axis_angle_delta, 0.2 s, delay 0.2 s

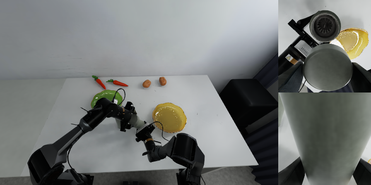R 292 -56 66, 91 23 -35, 39 -76 52, 61. L 246 -2 251, 20 -44 -87, 91 -24 33, 60. Camera -69 -17 854, 64 -3 -77, -5 -100 0

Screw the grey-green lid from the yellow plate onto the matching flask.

right position: 0.5 0.3 1.0; rotation: 0.69 -0.58 -0.44 2.2; gripper: 2.1
left position: 0.0 0.0 0.0; rotation: -0.90 0.21 0.39 0.1; gripper: 1.9
